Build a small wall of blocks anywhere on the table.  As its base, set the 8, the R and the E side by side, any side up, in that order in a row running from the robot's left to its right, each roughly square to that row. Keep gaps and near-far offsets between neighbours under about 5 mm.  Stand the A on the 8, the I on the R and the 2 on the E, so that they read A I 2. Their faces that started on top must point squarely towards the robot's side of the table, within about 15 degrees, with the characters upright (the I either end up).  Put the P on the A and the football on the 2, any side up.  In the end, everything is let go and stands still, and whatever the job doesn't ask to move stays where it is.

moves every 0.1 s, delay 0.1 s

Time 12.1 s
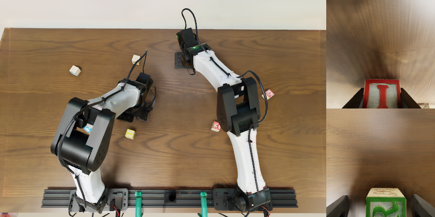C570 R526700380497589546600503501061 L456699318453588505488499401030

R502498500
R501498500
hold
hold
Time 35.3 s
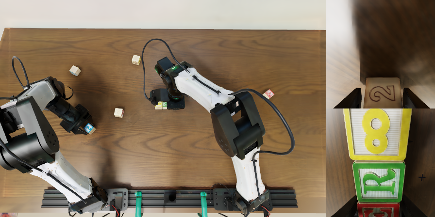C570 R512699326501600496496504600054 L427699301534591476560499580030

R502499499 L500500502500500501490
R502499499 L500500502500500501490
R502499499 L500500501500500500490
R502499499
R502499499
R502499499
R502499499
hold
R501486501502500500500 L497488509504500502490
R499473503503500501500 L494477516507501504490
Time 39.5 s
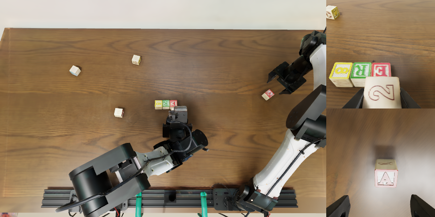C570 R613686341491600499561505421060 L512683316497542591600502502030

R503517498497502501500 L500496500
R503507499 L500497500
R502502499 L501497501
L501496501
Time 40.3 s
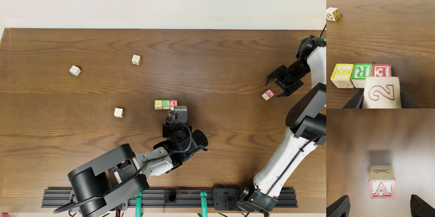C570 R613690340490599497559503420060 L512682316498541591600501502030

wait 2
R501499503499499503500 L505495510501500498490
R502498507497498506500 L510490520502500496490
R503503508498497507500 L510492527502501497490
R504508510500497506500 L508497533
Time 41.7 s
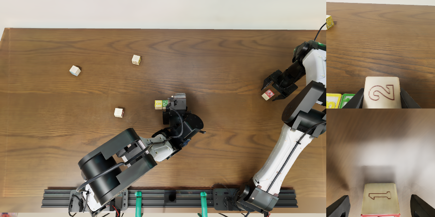C570 R613699340480597488560502420060 L513683329499539592600498502030

R499502500 L499515502497501502490
R499502500 L499515502497501503490
R499502500 L499515501497501503490
L499515501497501503490
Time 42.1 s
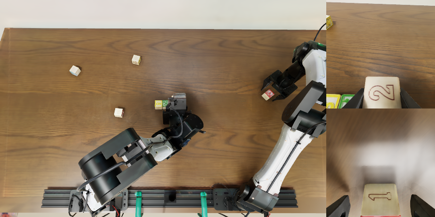C570 R613699340480597488560503420060 L513684329499539592600499502030

L499511501
L500506501
L501501501
hold
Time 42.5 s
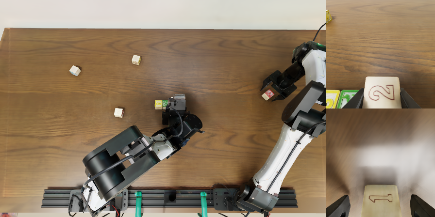C570 R612700340479597488561503421060 L512687329499541591600501501030

hold
hold
R501500500500501500483 L501502501500499499507
R501499500500501500483 L501504501
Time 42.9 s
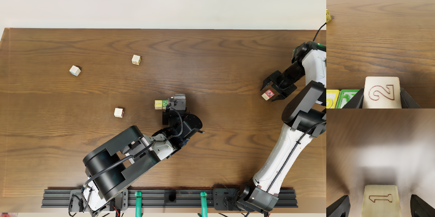C570 R613700340479597488561503421051 L512687329499542591600501501030

R501499500500501500468 L501503501500499499525
R500499501500500499475 L501499502501500499525
R500499501500500499488 L502498502501500499514
R500499501500500499490 L501498501
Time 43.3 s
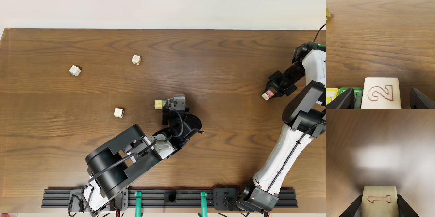C570 R613700339479597488561503421030 L512688329499541591600501501054

R500499501500500499490
R500499501500500499490
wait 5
R503485507504500498490 L502486501501500498500
R505470512507500497490 L502473502502500497500
R498470507506499496490 L502458502503500496500
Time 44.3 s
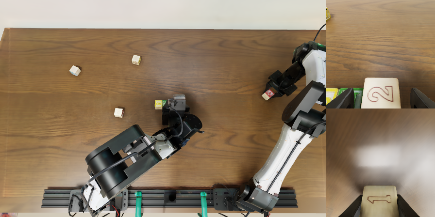C570 R613698340480597489561504421030 L512688329498543590600503501054

R490475498504498496490 L504444503504500495500
R477474491506496493490 L498448502500500495500
R466469490509493489490 L490459500496501495500
R453463489513490486490 L475471497487502495507
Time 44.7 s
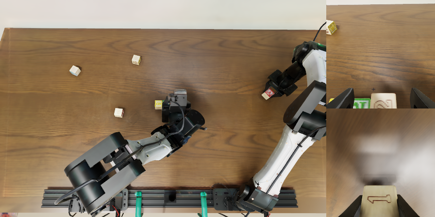C570 R608696339485599493564505423030 L510676329498545589600503501054

R447462487515488484490 L465477495480504494507
R440465481517487482490 L457481494474505492500
R435469478518486480490 L457484493471506491500
R430472474520486479490 L455491490467508491500
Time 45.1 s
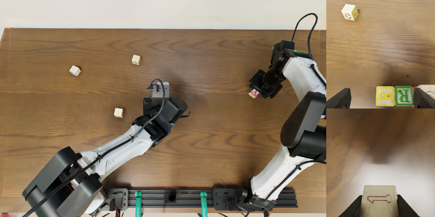C570 R587687336501599513577508437030 L490673327494570571600506502060

R428474474523486479490 L455496488465511492500
R430477473524487480490 L454505487462512493500
R434479474525489481490 L455511487461513495500
R439481475526490483490 L461517490464514495500
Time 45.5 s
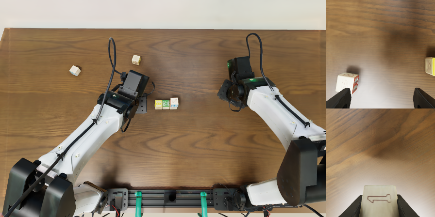C570 R558681330512590542591507459030 L468675322496595532600505500060

R442482476528491484490 L464521491468514496500
R443486477529491485490 L477519495479512496500
R443491478529491485490 L486518498487510496500
R442491478531491487490 L496516498493508497500
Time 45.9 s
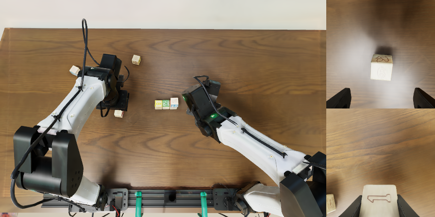C570 R531677323509571570598507481030 L456684320498600503600502491060

R442493478532491487490 L501514498497505498500
R451498478530492488490 L503508498499503498500
R459500481528494488490 L503505497
R471503484523496487490 L503505495
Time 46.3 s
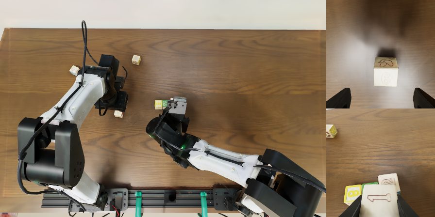C570 R504675318495542591599512500030 L455686320499600501599501487060

R478508485519496486490 L503505495
R489514488514498487490 L503505495
R497519491509499486490 L502505495
R505521493504501487490 L501505494
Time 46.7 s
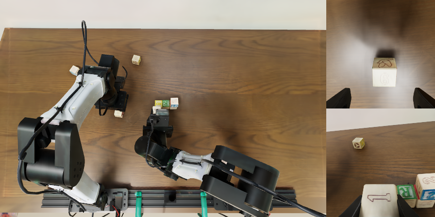C570 R493678315491525596599508508030 L455686320500600500599500487060

R508519495502501490490 L501504496
R508511495502501493490 L501502498
R508506496501501494490
R508502495501501495490
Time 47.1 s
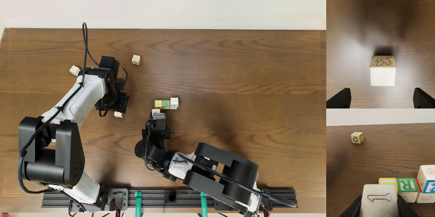C570 R494683315492524597600503508030 L456687319500600499599500487060

R507501496501501496490
R508501496501501496490
R508501495501501496490
R506501496500501496490
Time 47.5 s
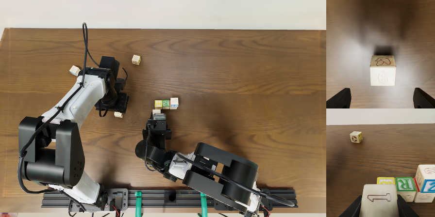C570 R495683314493524597600501507030 L456687319500600499599500487060

R503499498
R501498499
R500497500
R500498500
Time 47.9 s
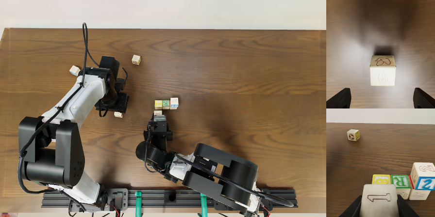C570 R496684314494524597600498507030 L456687319500600499599500487060

R500497500
R499497500
R499497500
R499497500
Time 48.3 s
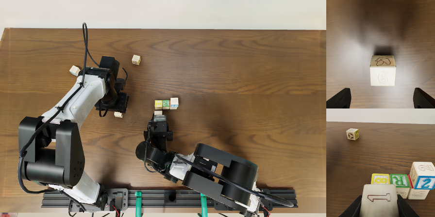C570 R496684314494524597600498507030 L456687319500600499599500487060

R499496500
R499497500
R499497500
hold
hold
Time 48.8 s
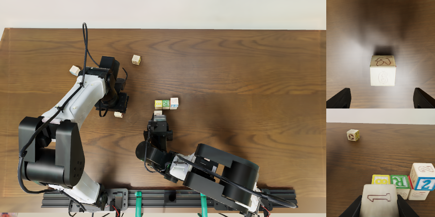C570 R496683314494524597600498507030 L456687319500600499599499487060

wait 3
R495496509501500502490 L500504500
R490491518502500504490 L500507499
R490492526502500504490 L500512498
R491495532501500503490 L500515498
R495503534 L500516498
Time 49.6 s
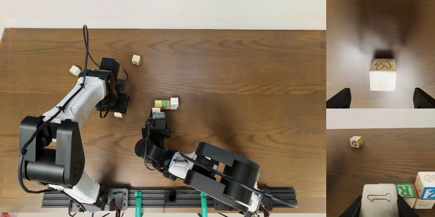C570 R494679318493521598600503506030 L456690319501600500599500487060

R495510533 L500516497
R494514529 L500515498
R494516527499497499490 L500514498
R496519520499497498490 L500512498
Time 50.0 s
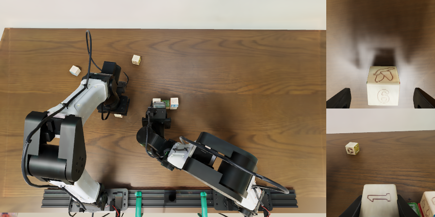C570 R494680326494521598600504505030 L455695319500600500599500487060

R499523514498498497490 L500510498
R500523508497498496490 L500507499
R502521506498498496490 L500505499
R502516506498499498490 L500503499
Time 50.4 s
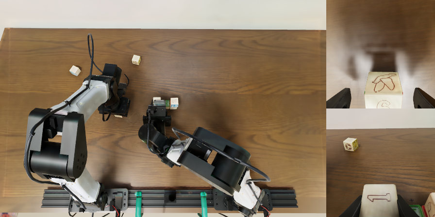C570 R494684328493522597600502507030 L455697319500600500599500487060

R502516505498499497490 L500502499
R502516505498499497490 L500502499
R503516505498500497490 L500502499
R502515505498500497490
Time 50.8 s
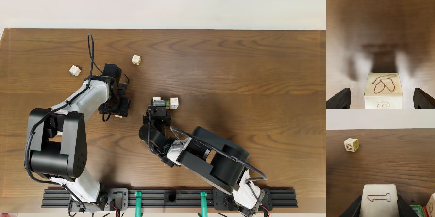C570 R494684328493522597600502507030 L455697319500600499599500487060

R502514505498500498490
R501510505
R499504504
R497500502
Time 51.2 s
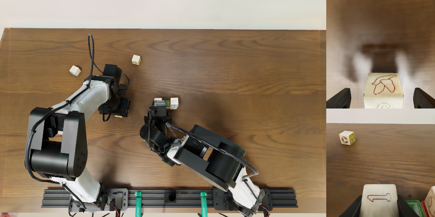C570 R495688329494524597600499507030 L455698318500600499599500487060

R497498502
R498498501
hold
hold
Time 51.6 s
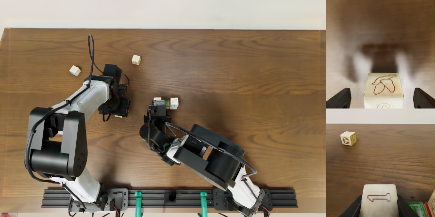C570 R495688329493524597600500507030 L455698318500600499599500487060

hold
R500501500500500500507 L500500500499500500482
R500503500 L500500500500500500482
R500503500500500500525 L500500500500500500467
R500502500500500500525 L500499500500500500475
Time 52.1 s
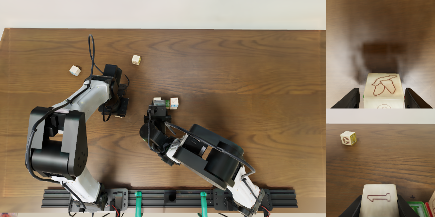C570 R495688329493523597600500507041 L455698318500600498599500487031

R500501500500500500513 L500499500500500500488
L500499500500500500490
L500499500500500500490
L500499501500500500490
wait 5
R500487501501500501500 L500499501
R499474501501500502500 L500499502
R499459501 L500499502
